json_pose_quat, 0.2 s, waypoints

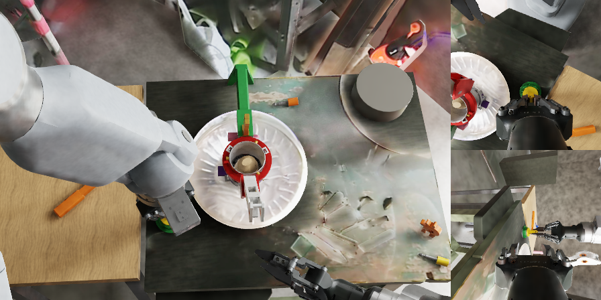R 323 17 71, 40 88 -26, 12 23 97, 53. L 404 184 39, 9 3 -100, -55 83 -2, 14. Camera 92 60 959, 43 4 -90, 8 -100 0
{"right": {"position": [0.323, 0.017, 0.071], "rotation": [0.123, 0.172, 0.775, 0.595], "gripper": 0.053}, "left": {"position": [0.404, 0.184, 0.039], "rotation": [0.047, -0.290, 0.956, 0.001], "gripper": 0.014}}

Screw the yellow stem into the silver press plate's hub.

{"right": {"rotation": [0.123, 0.172, 0.776, 0.595], "gripper": 0.054}, "left": {"position": [0.400, 0.183, 0.039], "rotation": [0.044, -0.214, 0.976, 0.000], "gripper": 0.000}}
